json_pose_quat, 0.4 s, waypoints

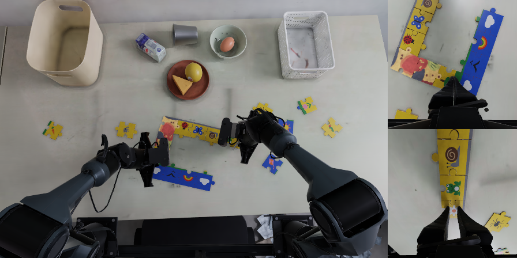R 289 -163 21, 0 -1 -100, 97 -23 0, 16. L 228 119 15, 5 -35 -94, -100 -9 -1, 0. Camera 156 7 834, 21 -1 -98, -1 -100 0
{"right": {"position": [0.289, -0.163, 0.021], "rotation": [0.003, 0.786, 0.619, -0.002], "gripper": 0.016}, "left": {"position": [0.228, 0.119, 0.015], "rotation": [0.115, 0.727, -0.663, 0.136], "gripper": 0.000}}

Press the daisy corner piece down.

{"right": {"position": [0.286, -0.164, 0.013], "rotation": [0.003, 0.787, 0.617, 0.001]}, "left": {"position": [0.225, 0.121, 0.011], "rotation": [0.116, 0.726, -0.666, 0.125]}}
